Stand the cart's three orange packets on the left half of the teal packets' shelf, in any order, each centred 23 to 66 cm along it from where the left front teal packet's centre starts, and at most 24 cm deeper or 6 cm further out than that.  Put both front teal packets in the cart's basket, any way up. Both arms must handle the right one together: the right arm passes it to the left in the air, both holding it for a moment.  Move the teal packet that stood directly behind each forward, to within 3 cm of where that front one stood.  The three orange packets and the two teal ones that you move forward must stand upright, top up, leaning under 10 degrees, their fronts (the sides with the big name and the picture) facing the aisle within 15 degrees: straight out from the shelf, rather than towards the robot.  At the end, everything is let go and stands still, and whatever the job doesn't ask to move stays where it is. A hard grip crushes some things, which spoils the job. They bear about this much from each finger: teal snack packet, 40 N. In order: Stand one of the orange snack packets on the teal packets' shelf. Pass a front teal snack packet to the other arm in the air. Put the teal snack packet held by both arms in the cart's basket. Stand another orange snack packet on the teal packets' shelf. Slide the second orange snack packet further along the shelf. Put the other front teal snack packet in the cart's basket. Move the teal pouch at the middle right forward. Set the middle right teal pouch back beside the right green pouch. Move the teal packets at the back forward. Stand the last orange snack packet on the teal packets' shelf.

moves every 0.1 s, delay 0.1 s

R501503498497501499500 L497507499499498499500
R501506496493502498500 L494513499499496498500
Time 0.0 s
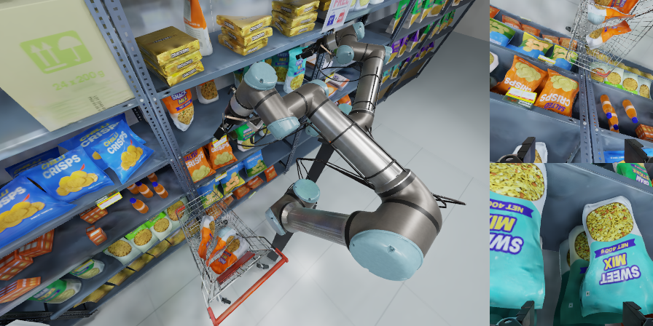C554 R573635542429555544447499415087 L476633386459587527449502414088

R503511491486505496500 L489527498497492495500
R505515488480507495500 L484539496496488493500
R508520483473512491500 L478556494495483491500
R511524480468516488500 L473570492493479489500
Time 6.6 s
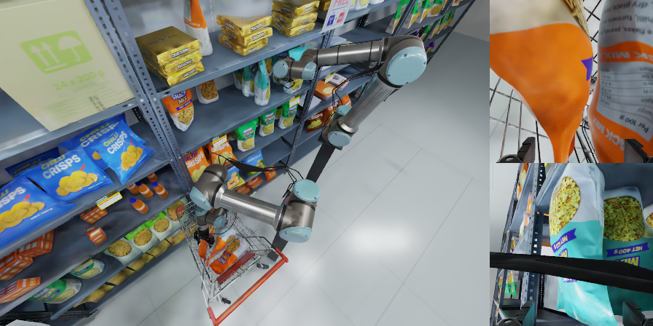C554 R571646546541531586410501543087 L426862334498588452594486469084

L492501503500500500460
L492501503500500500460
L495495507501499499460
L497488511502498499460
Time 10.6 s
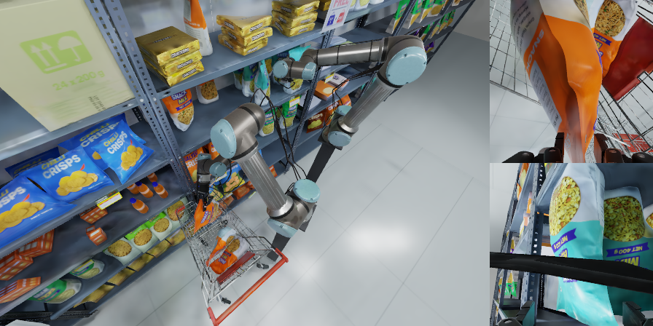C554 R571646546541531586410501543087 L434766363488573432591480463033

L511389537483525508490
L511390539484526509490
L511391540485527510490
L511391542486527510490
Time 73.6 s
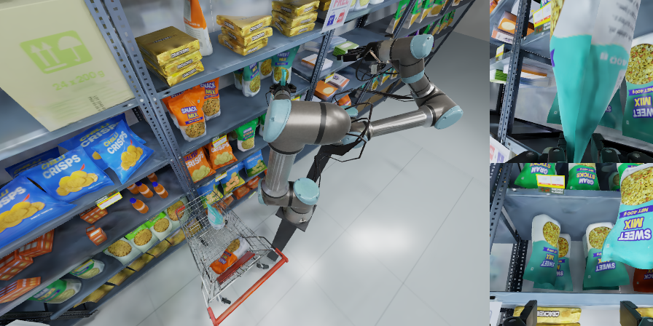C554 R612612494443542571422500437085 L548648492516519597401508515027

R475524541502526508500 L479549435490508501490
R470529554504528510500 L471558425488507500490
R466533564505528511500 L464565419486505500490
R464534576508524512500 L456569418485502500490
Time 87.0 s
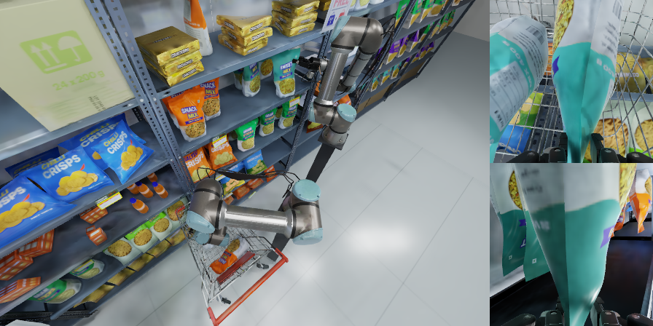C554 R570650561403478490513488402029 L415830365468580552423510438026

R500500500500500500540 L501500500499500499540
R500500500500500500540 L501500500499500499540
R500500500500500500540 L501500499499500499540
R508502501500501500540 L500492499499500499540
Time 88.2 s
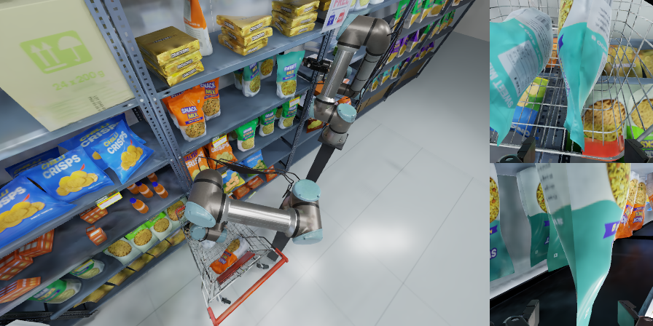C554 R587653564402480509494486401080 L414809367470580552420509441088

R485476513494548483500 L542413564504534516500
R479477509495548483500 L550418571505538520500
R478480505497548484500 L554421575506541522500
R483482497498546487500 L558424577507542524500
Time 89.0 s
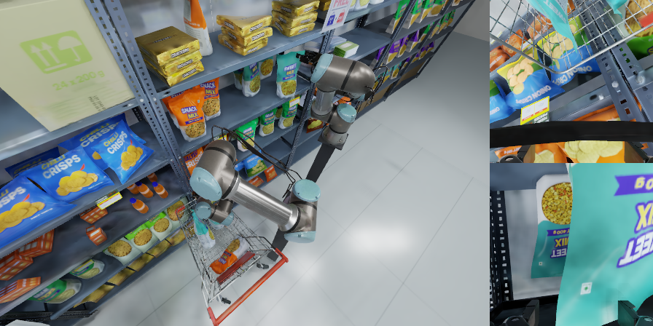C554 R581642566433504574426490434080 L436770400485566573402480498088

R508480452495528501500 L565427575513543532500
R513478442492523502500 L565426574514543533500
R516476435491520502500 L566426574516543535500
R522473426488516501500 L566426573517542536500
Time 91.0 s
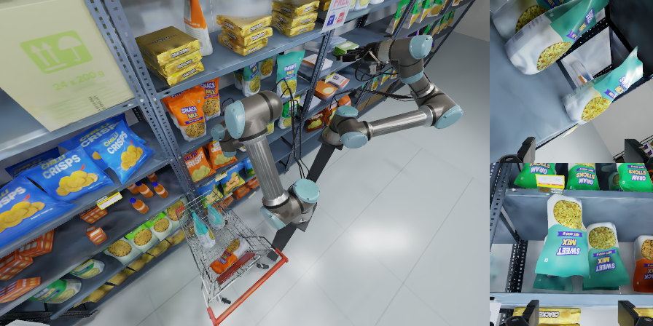C554 R612612494442542570423500436080 L509684492559514580556422472088

R502497499 L562433578545525535500
R501498499 L562435576545524532500
L562438573545524529500
L559446568541522525500
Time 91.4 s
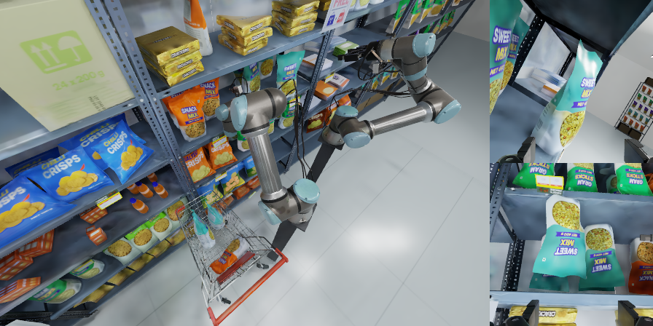C554 R613611493441543568425501434080 L524668511572505569565458436088

L555453564537520521500
L545465560528515515500
L537476557520510511500
L526486548512506506500
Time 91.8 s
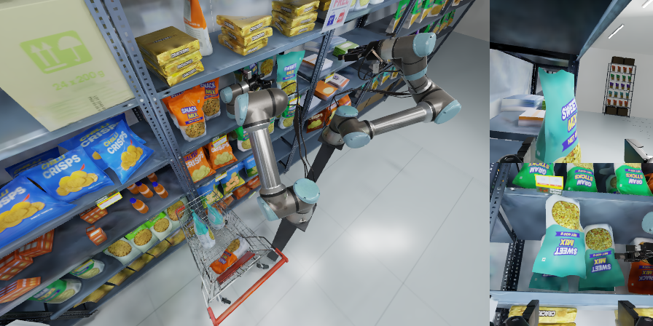C554 R613611493440543568425501434080 L537656527582500557557492418088

L519492541507503504500
L511496528503502502500
L506498517
L503499509
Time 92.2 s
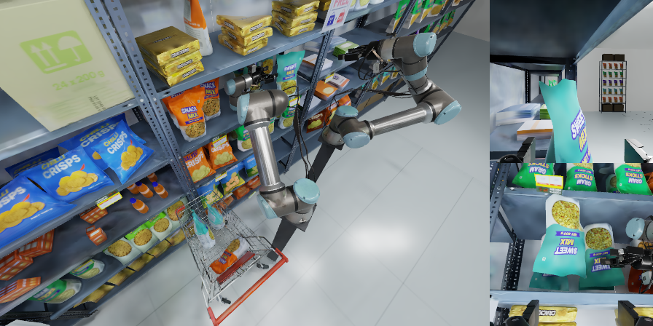C554 R613611493440543568425501434080 L542654537584499554554501416088

L501500504
hold
hold
hold
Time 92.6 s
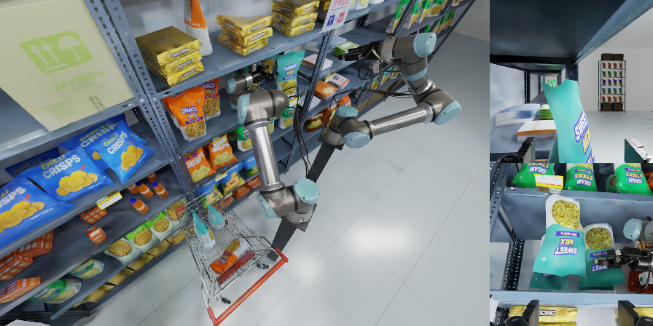C554 R613611493440543568425501434080 L542654539585499553553501415088

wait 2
L505500506500501500500
L510499512500503500500
L521498525500505501500
L530497535500507501500
L539498538500506501500
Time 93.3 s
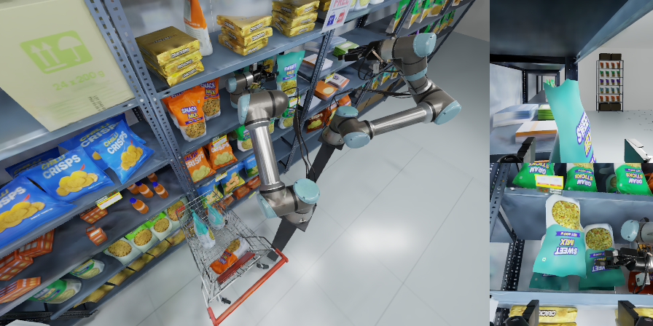C554 R613611493440543568425501434080 L545654542586499552552501414088

L546498538500504501500
L544499532
L539500526
L528500518
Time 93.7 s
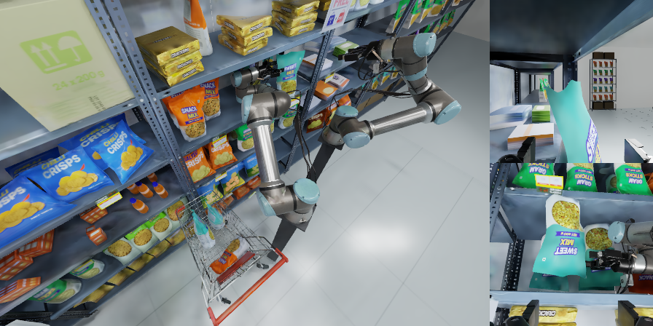C554 R613611493440543568425501434080 L554653551588500548548502412088

L518500511
L510500506
L505500503
L502500501
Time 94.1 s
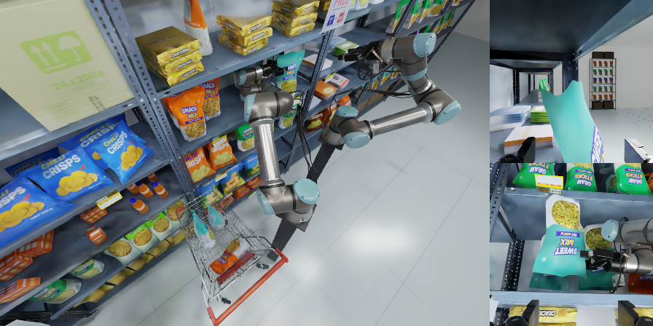C554 R613611493440543568425501434080 L560653554588500548548502412088

hold
hold
hold
hold
L500500500500500500460
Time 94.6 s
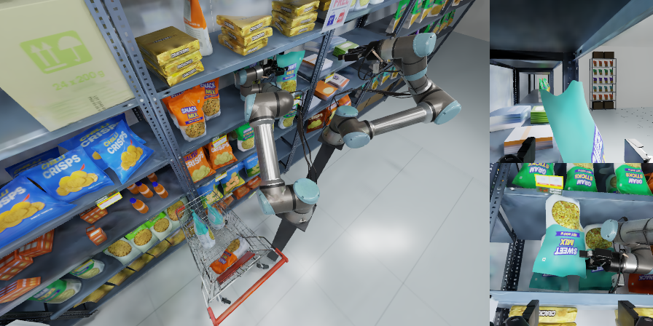C554 R613611493440543568425501434080 L560653554588500548548502412088

L500500499500500500460
L501500498500500500460
L501500498
L501499498500500500460
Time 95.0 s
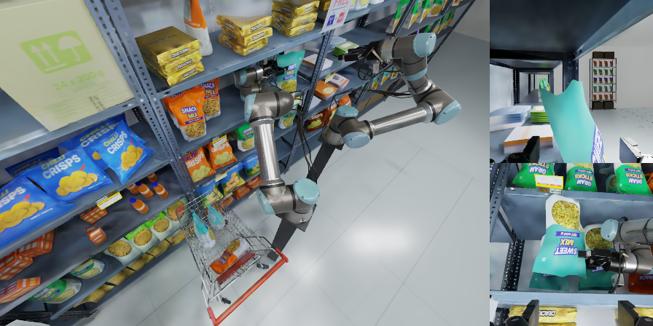C554 R613611493440543568425501434080 L560654554588500548548502412072

L501498498500500500460
L501492497501500498460
L500487497502500496460
L504478504503500493460
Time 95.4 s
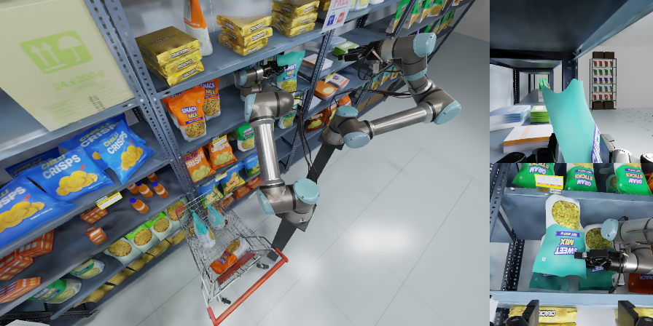C554 R613611493440543568425501434080 L560653554588500548548501412039

L508472511504500491466
L518479525500494490473
L528487537495489490476
L537494542498488492476
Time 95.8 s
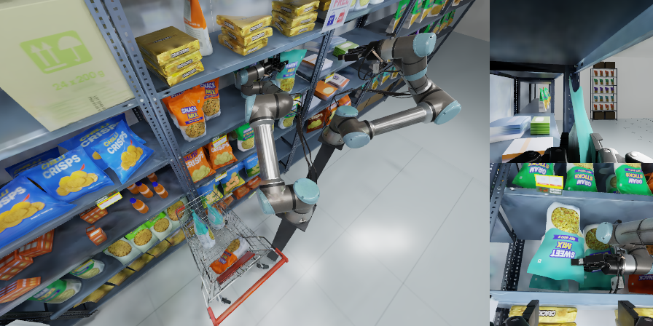C554 R613611493440543568425501434080 L562648556587493549549500413024

L542497544502487495476
L538497536506490498490
L533498529508492500490
L522497519507495500490
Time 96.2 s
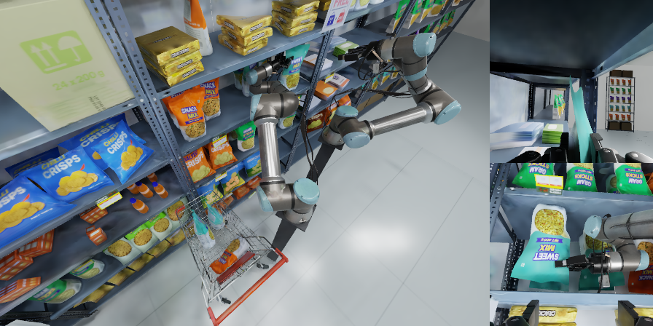C554 R613611493440543568425501434080 L571647566581489558558497418024

L514497512505497500490
L508498506504499500490
L504498503
L502499502
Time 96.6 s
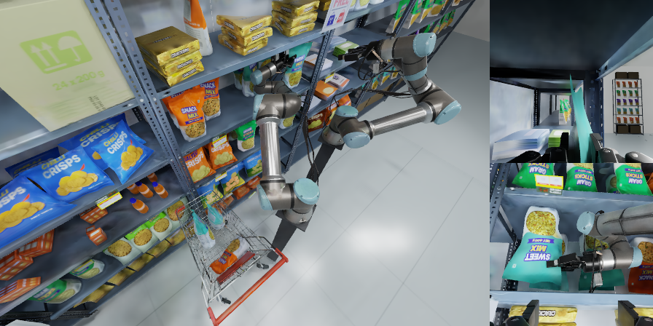C554 R613611493440543568425501434080 L576647570579487560560501420024

hold
hold
hold
hold
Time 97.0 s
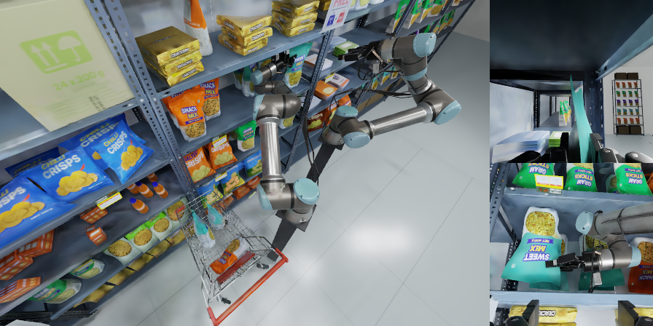C554 R613611493440543568425501434080 L576647570579486559560502420024

hold
hold
hold
hold
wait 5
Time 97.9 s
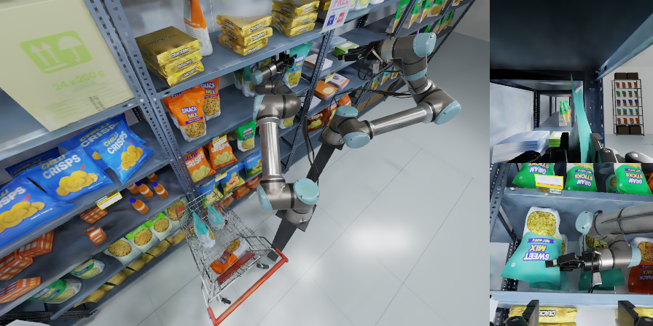C554 R613611493440543568425501434080 L576647570579486559560502420024

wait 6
L504500504497499498490
L508501507494498496490
L514502513491497493490
L520503518488497491490
L518508516490497492490
L514513513492498494490
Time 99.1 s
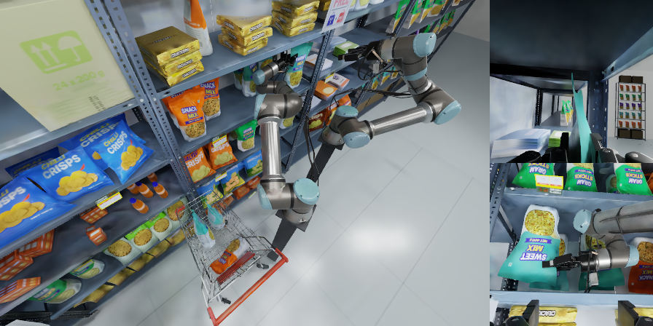C554 R613611493440543568425501434080 L578647573577486562562494421024

L509513508495499496490
L506513505496499498490
L504510503
L502507501
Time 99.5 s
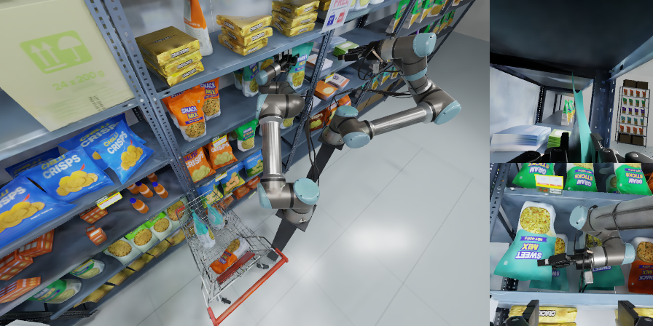C554 R613611493440543568425501434080 L581648575576486564562488423024

L502505501
L501503500
hold
hold
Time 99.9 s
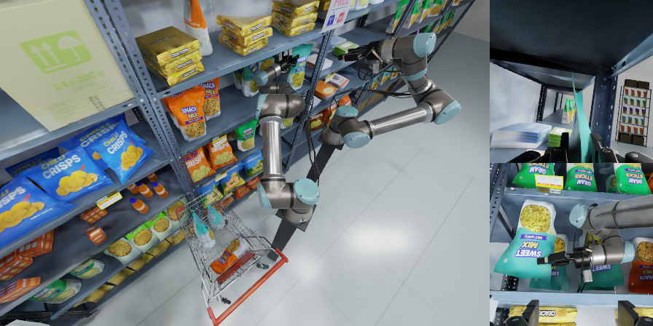C554 R613611493440543568425501434080 L581650575576487564563487423024

hold
hold
L500500500500500500540
L500500500500500500540
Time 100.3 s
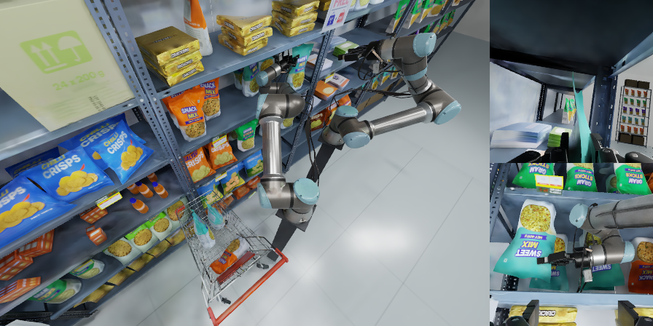C554 R613611493440543568425501434080 L581650575576487564563487423024

L500500500500500500540
L500500500500500500540
L494501495500500500540
L488502490500500500540
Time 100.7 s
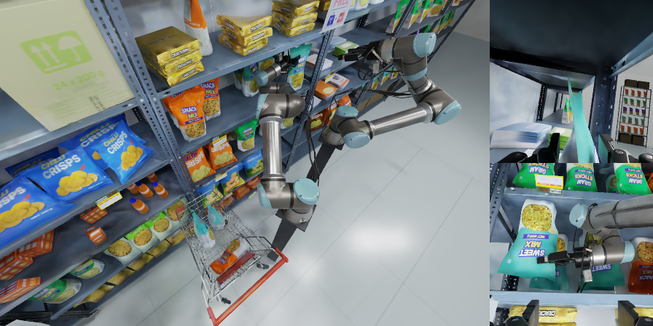C554 R613611493440543568425501434080 L581650575576487564563487423050

L476504480500500500530
L464506471500500500524
L450508459500500500523
L438511449500500500515
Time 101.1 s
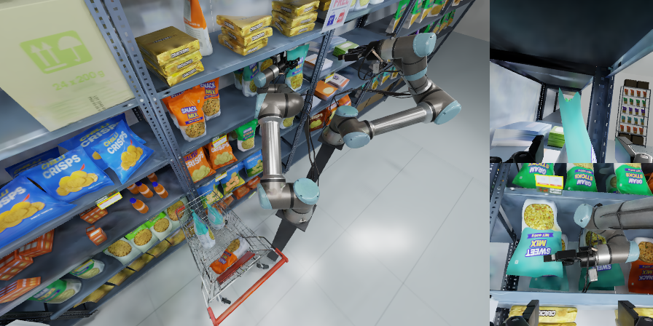C554 R613611493440543568425501434080 L577651571576487564563487423079

L425508443500498501500
L416504439500496503500
L408501439500492505500
L404499440500489506500
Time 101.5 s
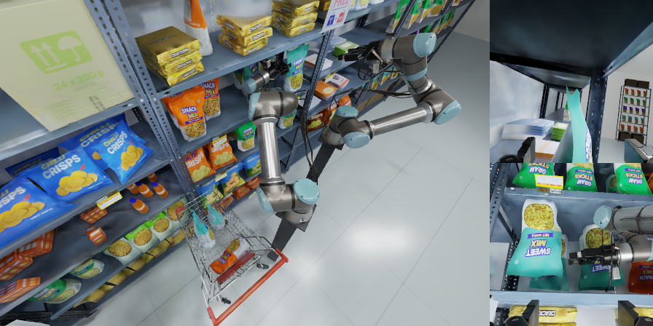C554 R613611493440543568425501434080 L560653558575487565564487424088

L401500442500485507500
L399502443500483507500
L397504445500480508500
L396505447500479508500
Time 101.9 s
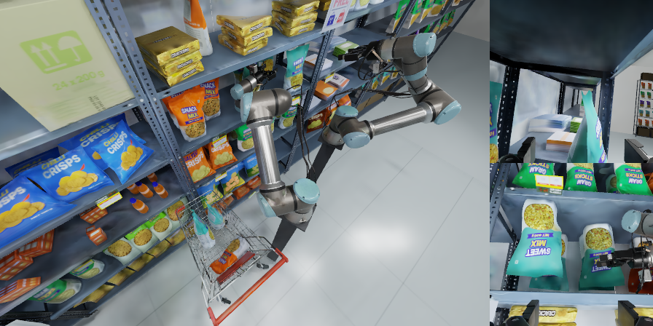C554 R613611493440543568425501434080 L537652545568491573572491431088

L394505450500477509500
L393505452499475509500
L399504462499475510500
L405502471499475510500
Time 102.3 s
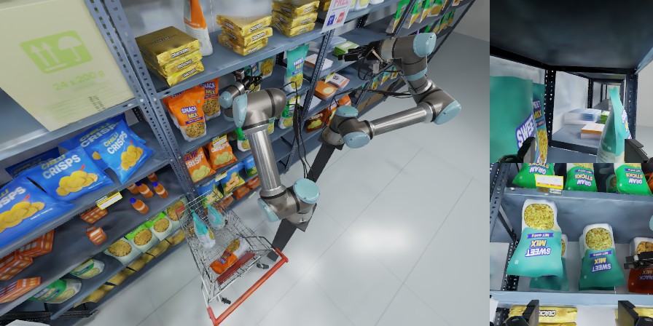C554 R613611493440543568425501434080 L512653533554495584584496446088

L430501492500479509500
L453500511500484507500
L476500520500490504500
L492500524500495502500
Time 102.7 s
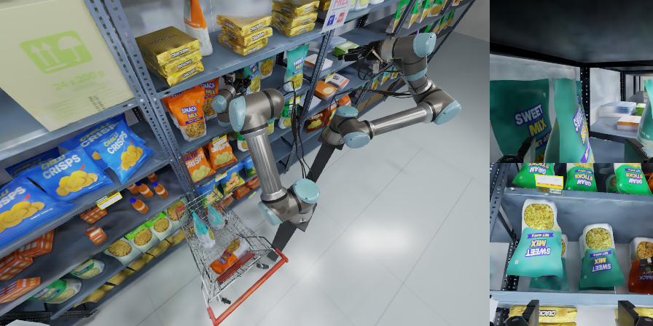C554 R613611493440543568425501434080 L494654529538499592592503462088

L499501520
L501502514
L501502508
L500502504
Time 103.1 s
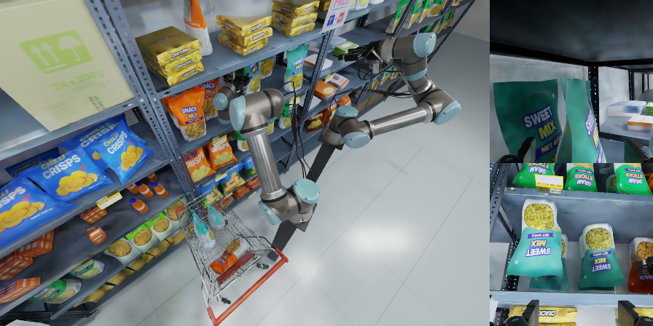C554 R613611493440543568425501434080 L493653534536499593593504465088

L500502502
L499502501
L499502501
hold
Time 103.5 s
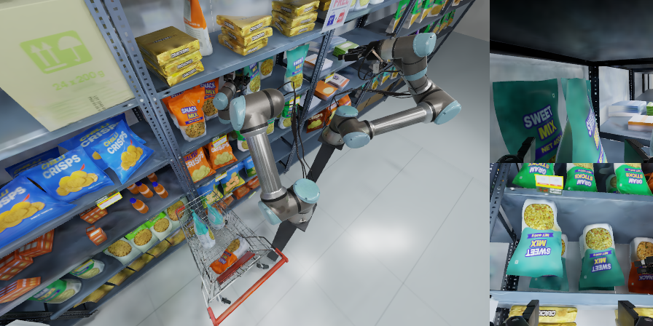C554 R613611493440543568425501434080 L493653535536499593593504465088

hold
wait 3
L503498507500501500500
L506497515499502500500
L512496532499503500500
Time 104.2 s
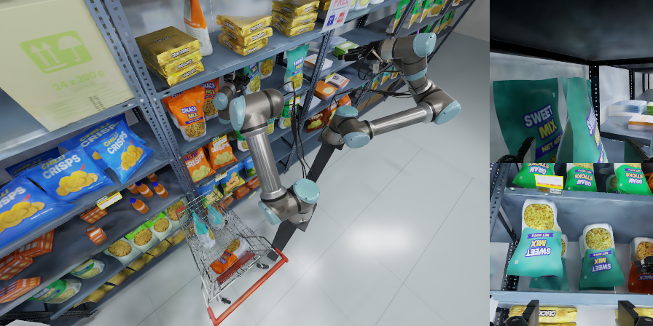C554 R613611493440543568425501434080 L493654535536499593593504464088

L519496546499504500500
L523497555499503500500
L525498559
L523498552
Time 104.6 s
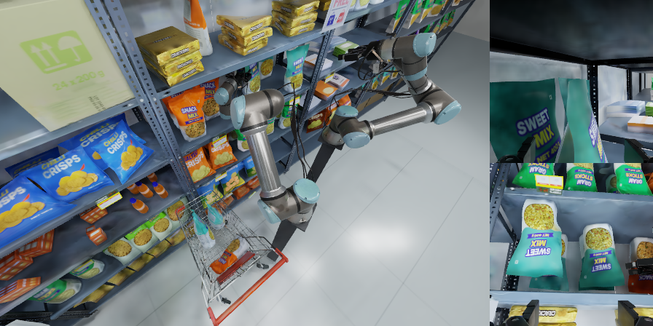C554 R613611493440543568425501434080 L496653544538500593592504462088

L520499545
L514499531
L509500519
L505500511
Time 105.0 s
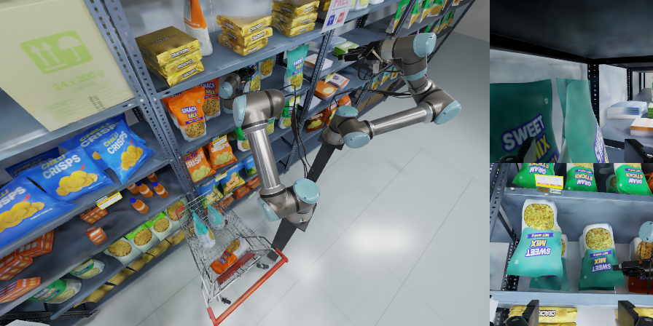C554 R613611493440543568425501434080 L501653555539500592592503461088

L503500505
L502500503
L502500501
hold
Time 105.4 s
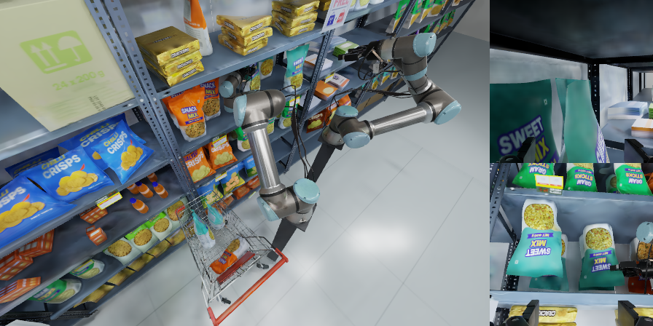C554 R613611493440543568425501434080 L502653557539501592592503461088

hold
hold
hold
hold
L499500500500500500460
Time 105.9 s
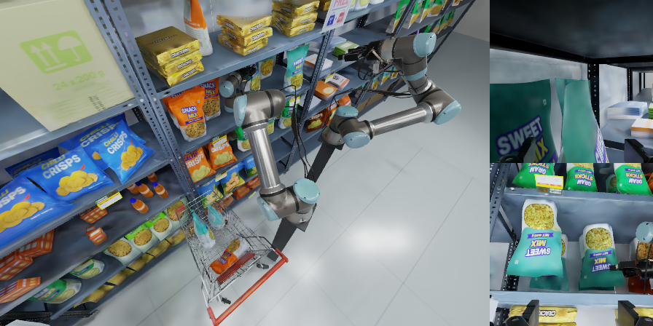C554 R613611493440543568425501434080 L502653557539501592592503461088

L499500500500500500460
L499500500500500500460
L500500500
L500500501500500500460
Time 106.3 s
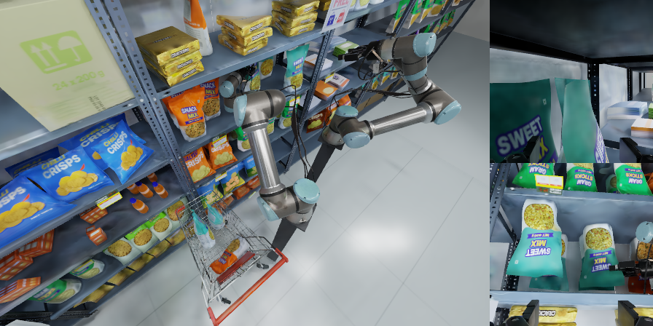C554 R613611493440543568425501434080 L502653557539501592592503461072

L500500501500500500460
L500494501502500500460
L500488501504501499460
L504480495507501497460
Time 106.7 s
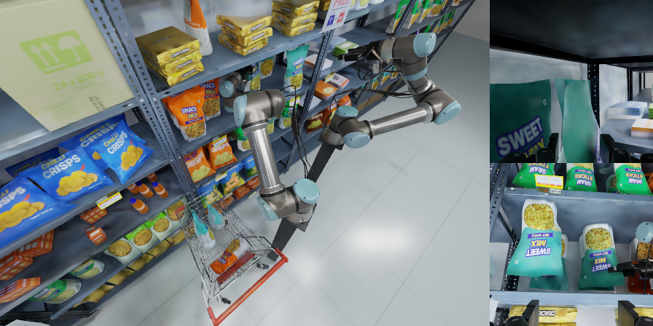C554 R613611493440543568425501434080 L502652558539500592592504461040

L508473489509501496466
L518480475507505494471
L527490464503510493473
L534496452502515494473
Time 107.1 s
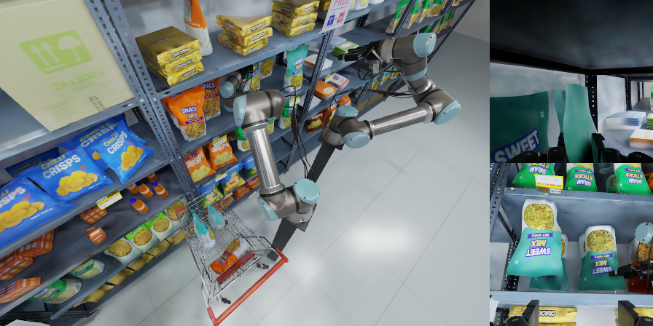C554 R613611493440543568425501434080 L503648555540494591592503460028

L537498445503519495473
L533498445504519497490
L529497448506518499490
L523497457506514501490
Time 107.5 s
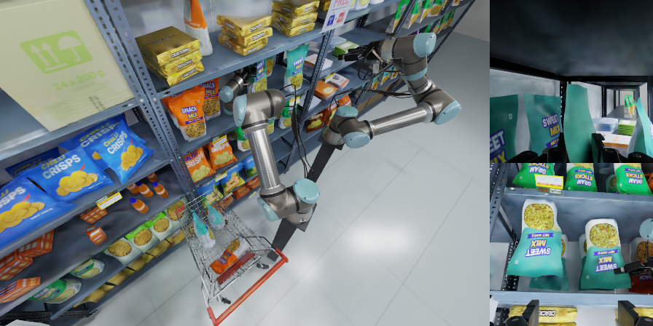C554 R613611493440543568425501434080 L512647544552490585585500448028

L517497465506511502490
L511498477504507502490
L507498486503504501490
L504499492
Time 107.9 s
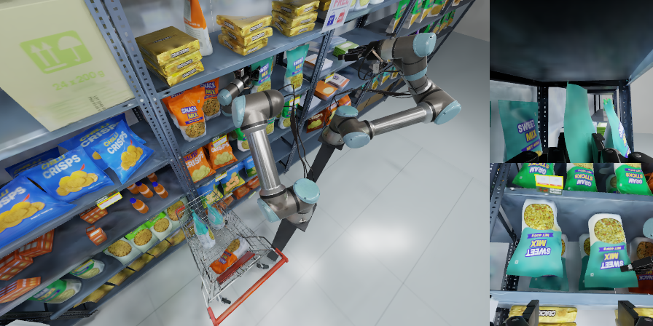C554 R613611493440543568425501434080 L516647535560487579580503439028

L502499496
L501500498
hold
hold
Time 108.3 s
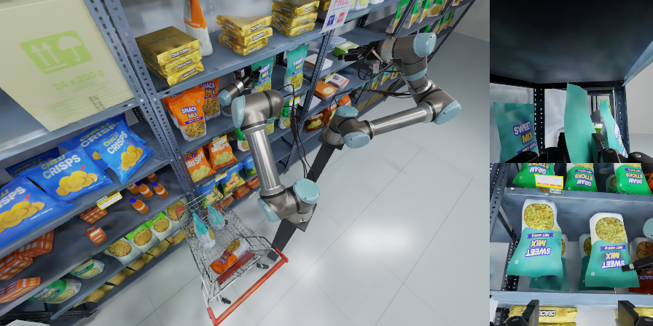C554 R613611493440543568425501434080 L517646534561486578579504439028

hold
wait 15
L506501507499502499490
L512502515498503498490
L513508517498503498490
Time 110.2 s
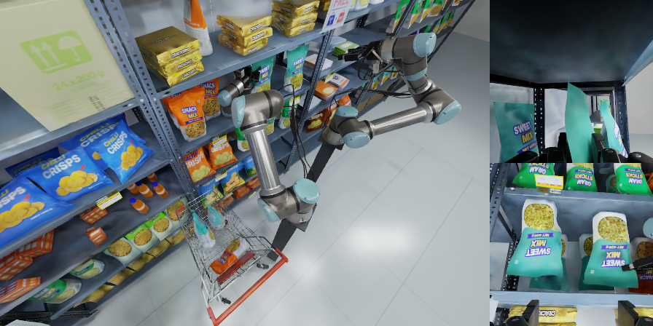C554 R613611493440543568425501434080 L517647534561486578579504438028

L514513516498503498490
L510512512498502498490
L506510507
L504506504
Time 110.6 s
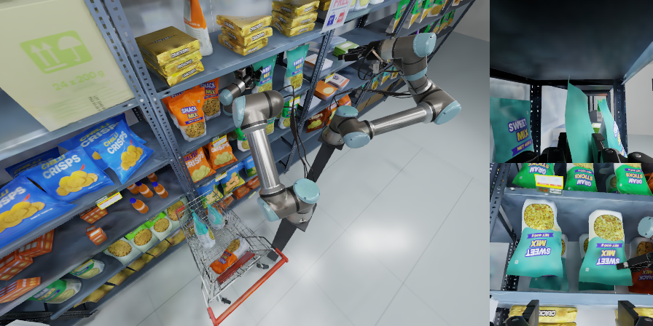C554 R613611493440543568425501434080 L520649538563486576577502437028

L502503502
L502501501
hold
hold
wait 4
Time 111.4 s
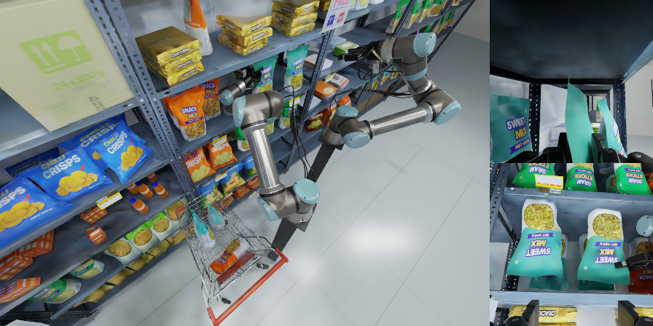C554 R613611493440543568425501434080 L521650538563486576577501436028

L499501500500500500533
L499501500500500500533
L499501500500500500533
L499501499500500500533
